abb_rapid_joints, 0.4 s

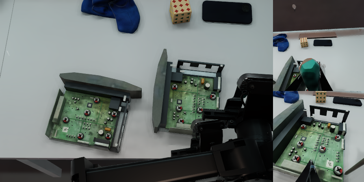R joints 58 68 9 26 46 25, 235 -142 56, 89 13 -44, 14 -99 -1, 0. L joints -81 137 143 -54 -70 -46, 254 -202 270, 94 -8 -32, -9 -100 1, 20. Camera 11 -2 847, 38 2 -93, 0 -100 -2
T_ROB_R: MoveAbsJ [58.3,67.7,8.7,26.5,45.5,24.6], vmax, fine, tool0;
T_ROB_R: g_MoveTo 0.0;
T_ROB_L: MoveAbsJ [-81.3,136.8,143.1,-54.0,-69.6,-45.5], vmax, fine, tool0;
T_ROB_L: g_MoveTo 20.1;

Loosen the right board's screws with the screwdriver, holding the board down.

T_ROB_R: MoveAbsJ [58.4,68.1,8.3,24.8,44.4,24.8], vmax, fine, tool0;
T_ROB_L: MoveAbsJ [-81.3,136.9,142.3,-54.1,-72.2,-45.5], vmax, fine, tool0;
T_ROB_L: g_MoveTo 0.0;
